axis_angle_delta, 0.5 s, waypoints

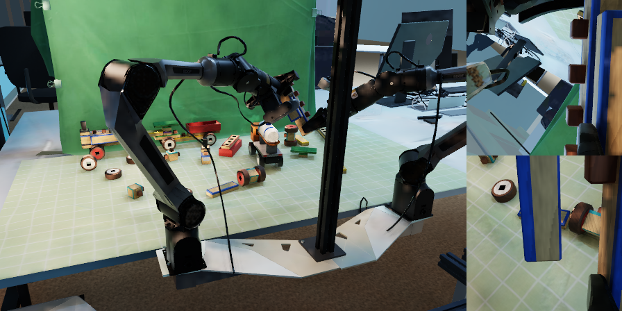R 167 -94 203, 50 64 -58, 67 -71 -22, 31. L 184 -19 284, 51 -76 -40, 50 64 -59, 31. Camera -689 424 499, 88 -31 -36, -33 -94 0

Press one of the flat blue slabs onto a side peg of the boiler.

right position: 0.2 0.0 0.4; rotation: 0.79 -0.52 -0.32 0.7; gripper: 1.9
left position: 0.0 -0.5 -1.4; rotation: 0.79 0.12 -0.60 1.1; gripper: 1.9
